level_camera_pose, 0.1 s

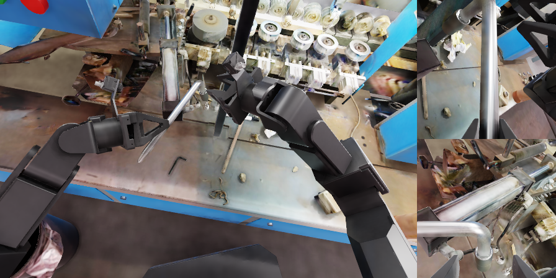R 55 386 324, -65 44 62, 56 -26 78, 38. L -60 427 244, 87 28 40, 46 -77 -45, 14. Camera 766, 8 89 44, 100 -9 0
R514597331435544562556474578038 L485607311587528540546423455014

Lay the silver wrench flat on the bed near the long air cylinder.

R515599330436547561556475579040 L485606311587527540545424453000
